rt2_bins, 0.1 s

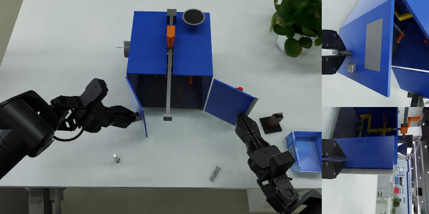R 515 -231 106, 94 31 -14, 32 -95 0, 4. L 522 118 102, 32 -59 -74, -88 -47 0, 11. Camera 159 4 871, 46 2 -89, 1 -100 -1

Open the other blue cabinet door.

0 128 127 128 128 128 128 246 128 129 128 127 128 125 240
